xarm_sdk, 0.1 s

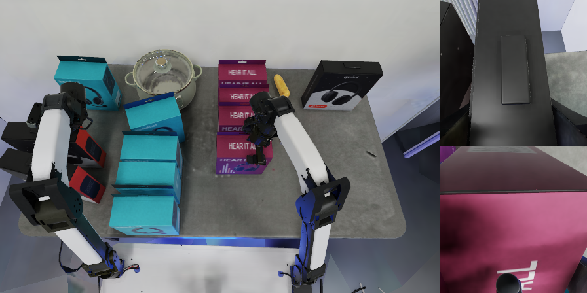R 365 -112 162, -6 25 -97, -100 -3 6, 88. L 368 499 206, -1 68 -73, 100 0 -2, 62. Camera -9 -2 945, 44 -2 -90, 3 -100 4
right.set_servo_cartesian([365.3, -111.6, 161.7, 176.6, 14.4, -88.9])
right.set_gripper_position(850)
left.set_servo_cartesian([367.6, 498.8, 205.7, -178.7, -42.8, 89.1])
left.set_gripper_position(597)

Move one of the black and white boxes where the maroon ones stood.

right.set_servo_cartesian([371.8, -116.2, 188.2, 178.9, 16.1, -88.4])
left.set_servo_cartesian([368.3, 495.5, 230.7, -178.8, -42.8, 86.6])
left.set_gripper_position(208)
